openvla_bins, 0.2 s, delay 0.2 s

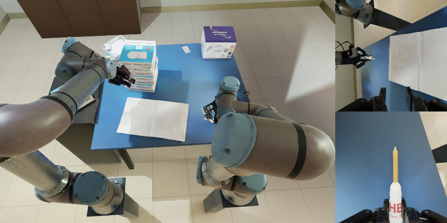R 264 50 1060, 1 54 84, -26 81 -52, 20. L -183 -141 953, 75 43 51, -66 34 68, 35. Camera 974, -1 -53 -85

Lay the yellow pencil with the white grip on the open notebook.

119 127 129 128 128 127 1 128 128 128 128 128 128 101
